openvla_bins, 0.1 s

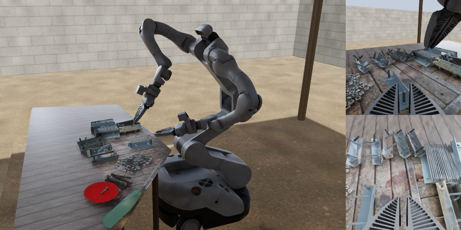R -229 26 2007, -51 85 10, -36 -32 88, 12. L -90 112 1935, -96 21 18, 9 -34 94, 20. Base. Camera 854, 0 -94 -34

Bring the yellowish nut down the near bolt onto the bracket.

128 128 128 128 128 128 29 130 127 127 128 128 128 42 128 128 128
